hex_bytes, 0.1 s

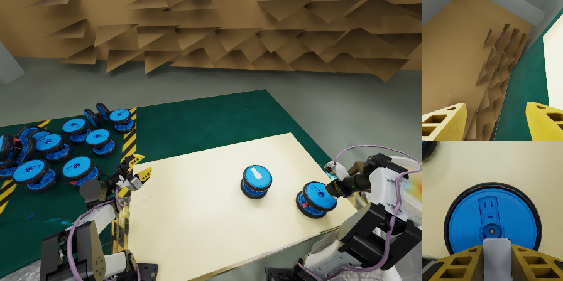R 514 662 356, -19 92 33, 88 1 47, 22. L -245 557 395, 78 -13 61, 39 87 -31, 52. Camera 842, 1 73 68, 100 -2 0

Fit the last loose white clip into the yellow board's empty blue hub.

82A7FC86E7FD8057BFD1B800800800800800800716
